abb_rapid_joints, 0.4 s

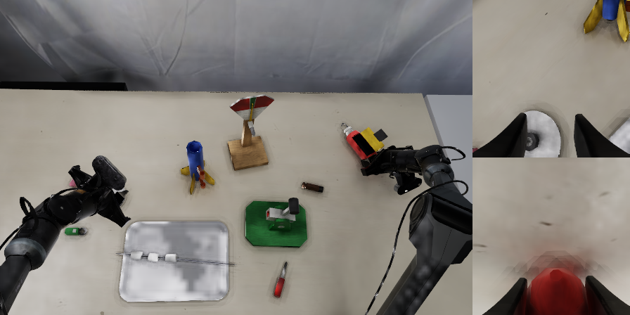R joints -28 136 -92 42 41 96, 487 -446 20, 48 23 -85, -44 90 -1, 42. L joints -1 82 -41 -42 22 81, 342 232 146, 59 -25 -77, -66 -70 -28, 33. Camera -4 -3 926, 48 -5 -88, -2 -100 4
T_ROB_R: MoveAbsJ [-27.7,136.1,-91.6,42.0,41.0,96.2], vmax, fine, tool0;
T_ROB_R: g_MoveTo 41.8;
T_ROB_L: MoveAbsJ [-1.4,82.1,-41.3,-42.2,22.0,80.7], vmax, fine, tool0;
T_ROB_L: g_MoveTo 33.1;

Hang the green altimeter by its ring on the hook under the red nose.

T_ROB_R: g_MoveTo 0.0;
T_ROB_L: MoveAbsJ [11.5,89.5,-53.3,-27.2,42.9,93.2], vmax, fine, tool0;
T_ROB_L: g_MoveTo 31.8;
